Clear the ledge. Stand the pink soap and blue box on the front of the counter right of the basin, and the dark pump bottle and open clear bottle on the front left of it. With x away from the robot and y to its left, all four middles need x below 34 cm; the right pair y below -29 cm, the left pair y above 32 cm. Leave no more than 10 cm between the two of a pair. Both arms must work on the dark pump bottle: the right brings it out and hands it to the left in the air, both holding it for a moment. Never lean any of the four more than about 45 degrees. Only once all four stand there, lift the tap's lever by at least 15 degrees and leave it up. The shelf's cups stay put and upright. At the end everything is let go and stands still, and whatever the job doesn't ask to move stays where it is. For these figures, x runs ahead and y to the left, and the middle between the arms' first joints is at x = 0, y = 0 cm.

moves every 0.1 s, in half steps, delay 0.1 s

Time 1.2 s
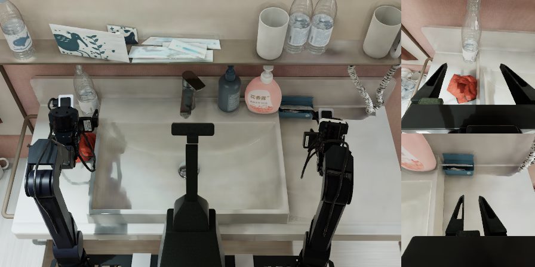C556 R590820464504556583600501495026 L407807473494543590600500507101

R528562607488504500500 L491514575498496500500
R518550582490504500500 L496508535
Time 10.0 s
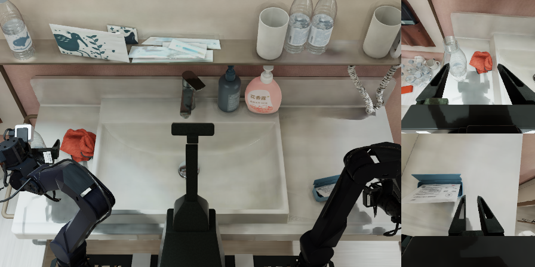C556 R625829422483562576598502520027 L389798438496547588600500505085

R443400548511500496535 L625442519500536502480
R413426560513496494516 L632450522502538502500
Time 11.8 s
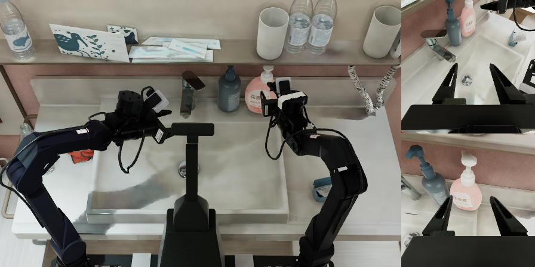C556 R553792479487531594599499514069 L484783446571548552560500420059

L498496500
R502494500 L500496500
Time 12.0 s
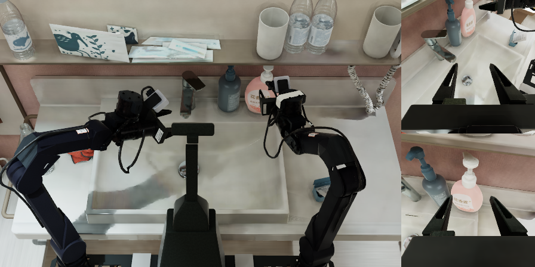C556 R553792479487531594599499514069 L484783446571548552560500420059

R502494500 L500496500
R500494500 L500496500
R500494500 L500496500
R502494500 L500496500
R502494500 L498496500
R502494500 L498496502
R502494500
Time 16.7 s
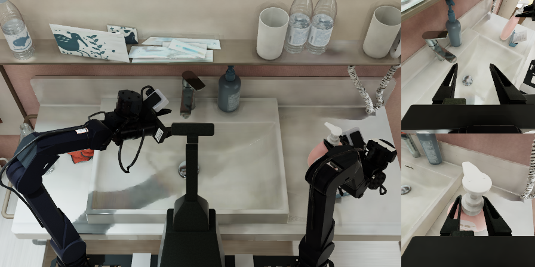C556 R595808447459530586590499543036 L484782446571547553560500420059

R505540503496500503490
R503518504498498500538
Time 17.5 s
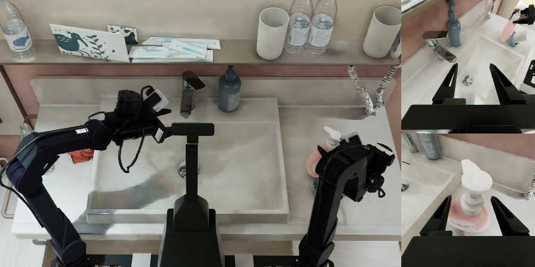C556 R596814448458530586590499544073 L484782446571547553560500420059

R496502499
R498502498
R498502498
R498502498
R496502499
R496502499
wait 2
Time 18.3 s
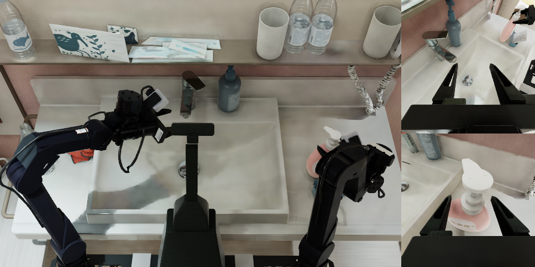C556 R596814448458530586590500544073 L484782446571547553560500420059

hold
R503476491500498500528
R507450485500500500528
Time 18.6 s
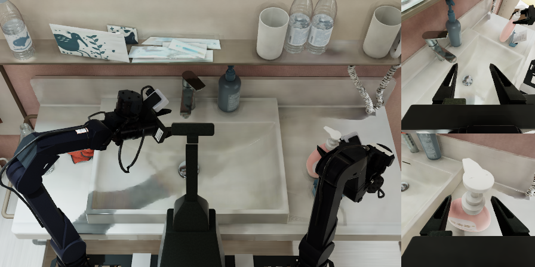C556 R595815447458530585590501544079 L484782446571547553560500420059

R506408477502502498516
R497382470503502495500
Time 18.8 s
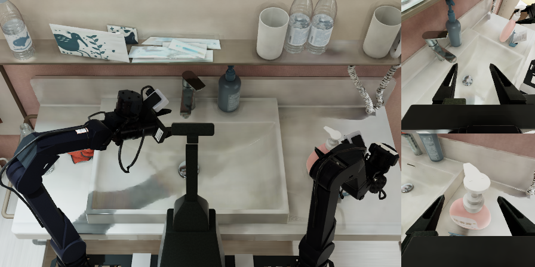C556 R596810445457531585590503544099 L484782446571547553560500420059

R446402479503508495500
R396426487504512497500
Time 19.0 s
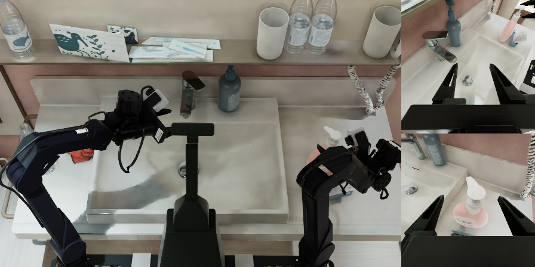C556 R596804444457531585590502544100 L484782446571547553560500420059

R363462507509502490500
R360494522505498495500
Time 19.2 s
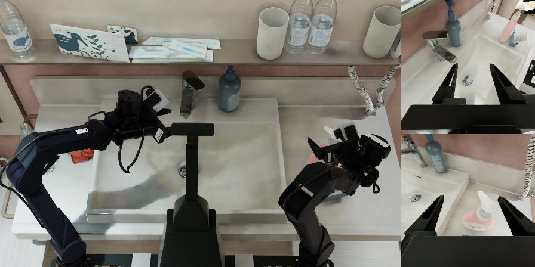C556 R585795444465531588593501536100 L484782446571547553560500420059

R366514547502492502500
R369522567503492504500
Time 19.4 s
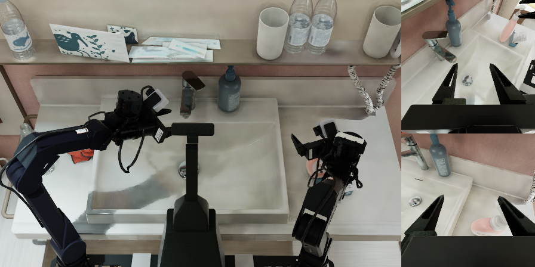C556 R577795446468531589594499535100 L484782446571547553560500420059

R368536584501492504500
R369548589496490503500
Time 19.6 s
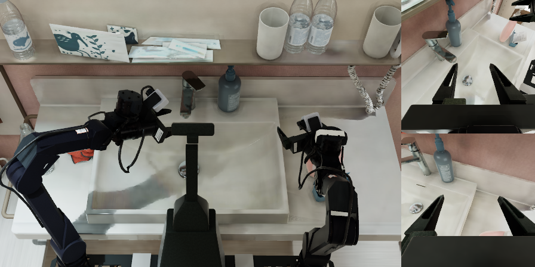C556 R564796454468528591594498534100 L484782446571547553560500420059

R381552585492490503500
R396542589496494503500
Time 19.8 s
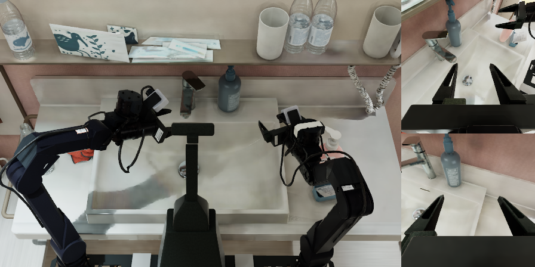C556 R553801462466529589593499536100 L484782446571547553560500420059

R399538586
R403540586
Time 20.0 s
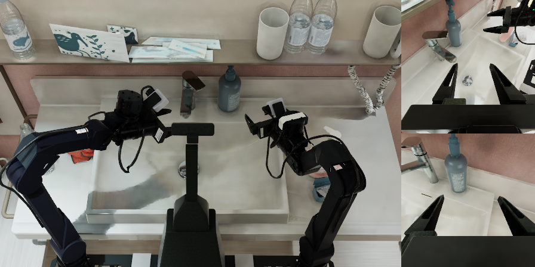C556 R543804470465529589593500537100 L484782446571547553560500420059

R424530566
R443522548
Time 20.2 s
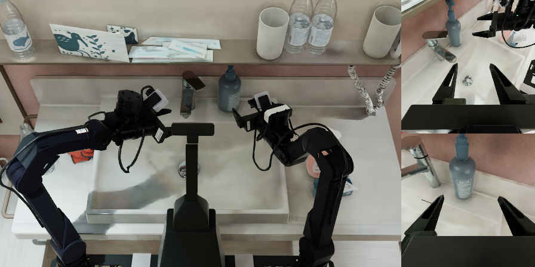C556 R537806477464529589593500538100 L484782446571547553560500420059

R472512525
R490504510
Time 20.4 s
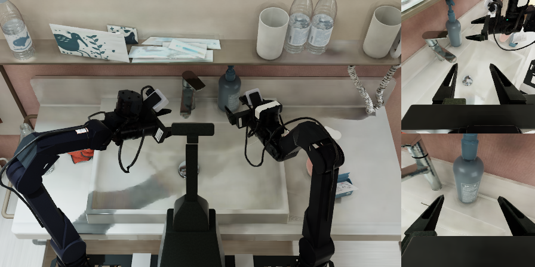C556 R530810482464530588592500538100 L484782446571547553560500420059

hold
hold
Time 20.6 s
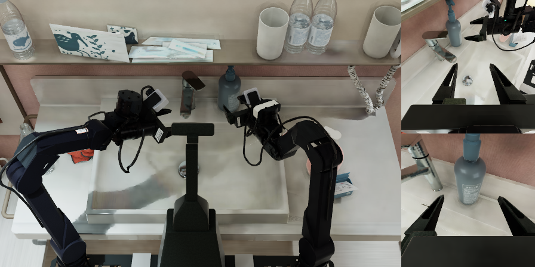C556 R530810482463530588592500538100 L484782446571547553560500420059

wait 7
R493506517
R484514537
R475526557
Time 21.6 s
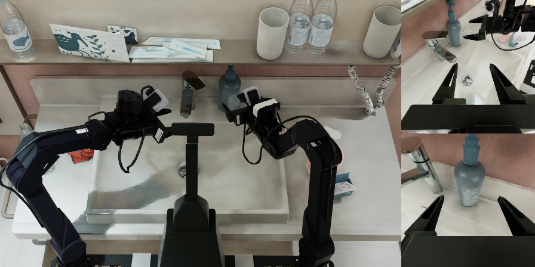C556 R529809485463529589592500538100 L484782446571547553560500420059

R471534568
R475534565
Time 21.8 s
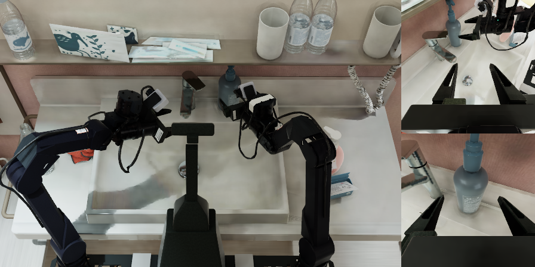C556 R527810489463528589592500538100 L484782446571547553560500420059

R478530559
R486526547
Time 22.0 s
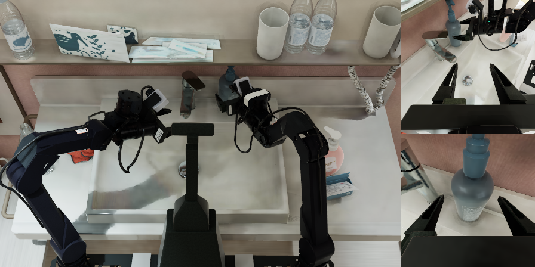C556 R523813496463528589592500538100 L484782446571547553560500420059

R488522539
R494514521498500498460
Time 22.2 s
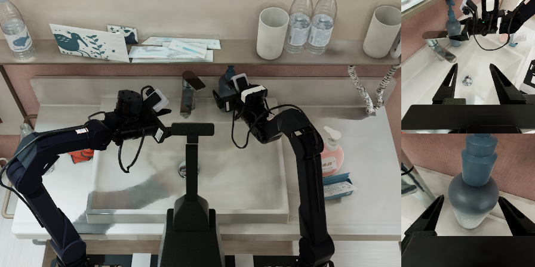C556 R522814500463528589592500538100 L484782446571547553560500420059

R497508507498500498460
R500502500500500498460
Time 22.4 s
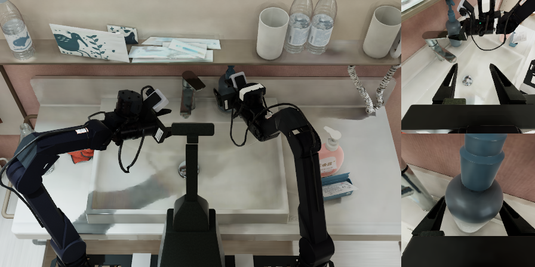C556 R521815502463529588592500538079 L484782446571547553560500420059

R500502500500500498460
R502502500500500500460
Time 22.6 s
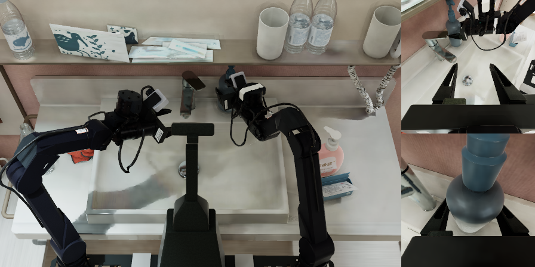C556 R521815502463529588592500538072 L484782446571547553560500420059

R502502500500502500460
hold
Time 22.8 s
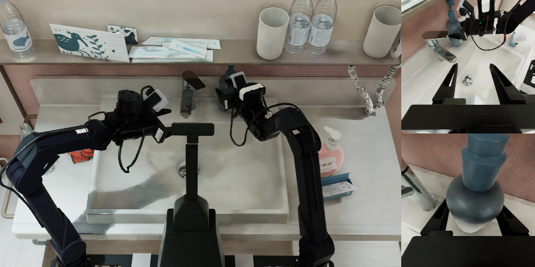C556 R521815502463529588592500538072 L484782446571547553560500420059

R502506500
R502506500
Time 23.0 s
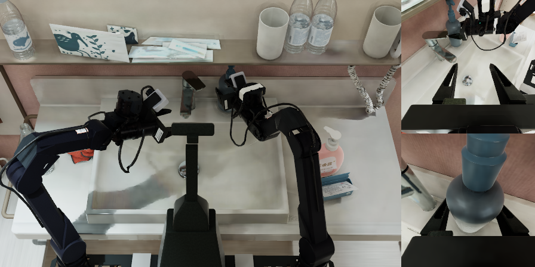C556 R521815502463529589592500538072 L484782446571547553560500420059

R502506500
R502506500
R502506500
R502506498
R502506498
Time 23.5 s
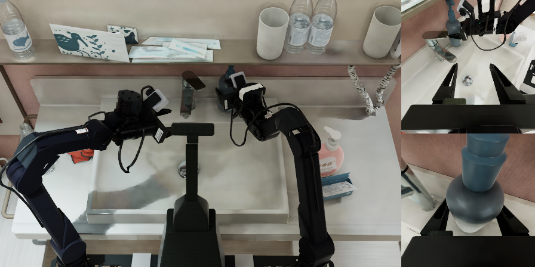C556 R521815502464529589593500538072 L484782446571547553560500420059

R502504500
R502504500
hold
hold
R500504498
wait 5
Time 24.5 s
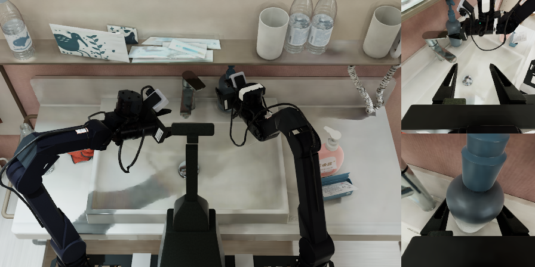C556 R521815502464529589593500538072 L484782446571547553560500420059

R500470502504500501490
R501436504509500505490
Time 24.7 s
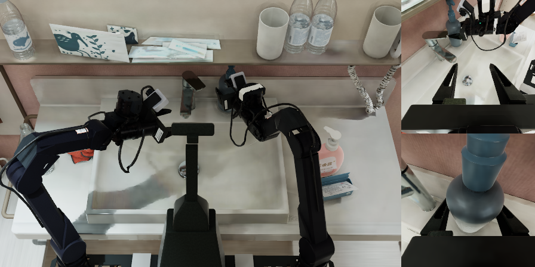C556 R521815502464529589593500538072 L484782446571547553560500420059

R507438460509496505490
R512442419511494506490
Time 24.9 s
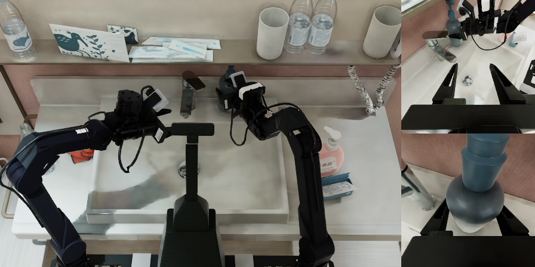C556 R522815501464531588593500538072 L484782446571547553560500420059

R503438388514488508490
R491440378511482506490
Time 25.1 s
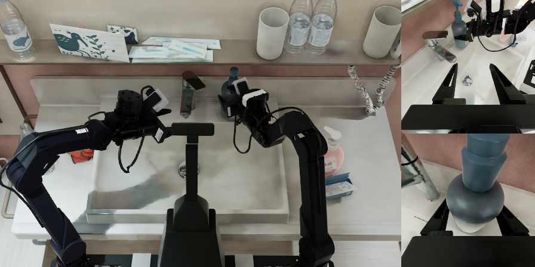C556 R523815492462532587592500540072 L484782446571547553560500420059

R465440380511474506490
R444436386512466508490
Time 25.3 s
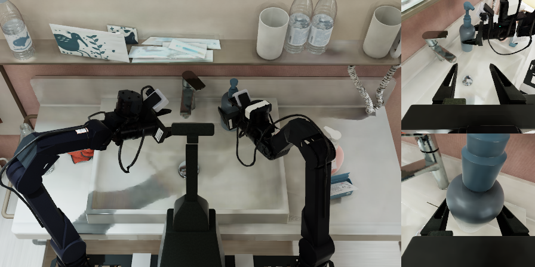C556 R522814480457533584589500546072 L484782446571547553560500420059

R418436402512460510490
R407438417512460510490
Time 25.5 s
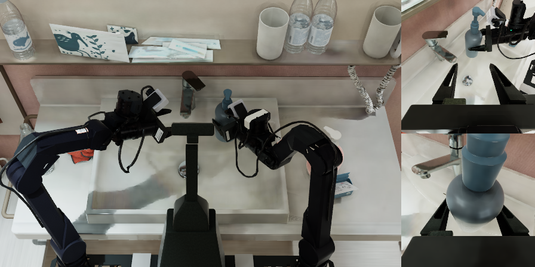C556 R515811468447532578583500556072 L484782446571547553560500420059

R393446441510462510490 L518512513
R385452459510464510490 L537524526
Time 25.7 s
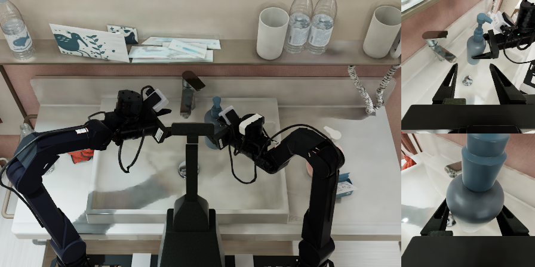C556 R506810460436532570574500567072 L484782446571547553560500420059

R406454484510474510490 L553536538
R430458494508482509490 L560544540
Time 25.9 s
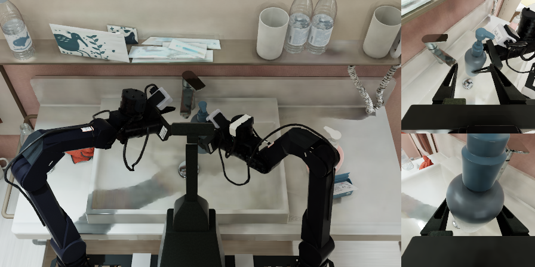C556 R496809456429531563566500575072 L488784449571546553560501420059

R464460504508492509490 L549532534
R483458507510498510490 L535522524
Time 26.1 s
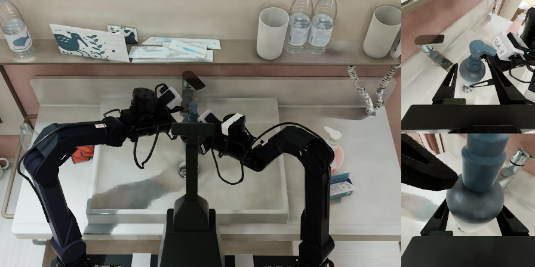C556 R492809455426532559563500578072 L492787452571547553560500420059

R493458507510500510490 L518512513500500498460
R493458507510500510490 L507500507502500498460
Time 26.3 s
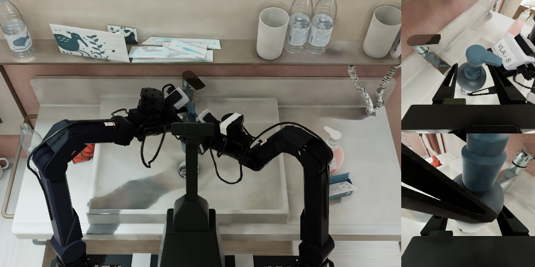C556 R491809455426532559562500579072 L496791454570548552559500420059

R493458507510500510490 L500498502500500500460
R493458507508500511490 L504498497500500500472
